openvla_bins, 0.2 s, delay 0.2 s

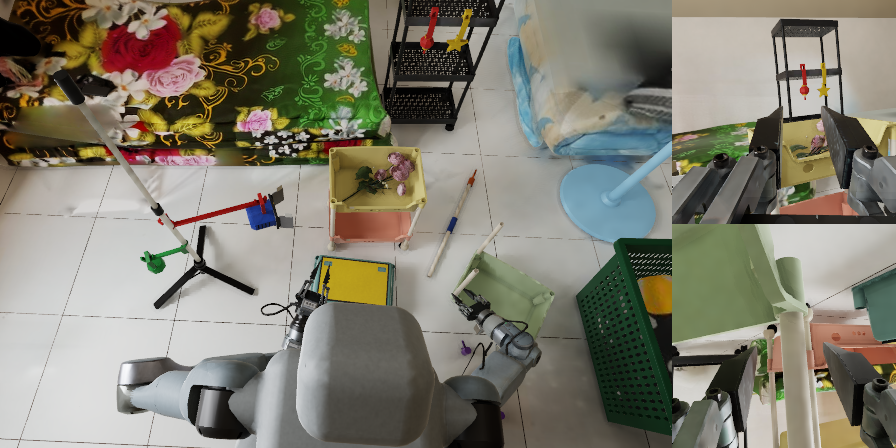R 432 242 1473, -41 -46 79, -89 39 -24, 45. L -32 112 1154, 33 -94 12, 95 32 -5, 25. Camera 1535, 2 -45 -89

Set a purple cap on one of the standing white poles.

131 133 119 127 127 128 115 128 128 128 128 128 128 65
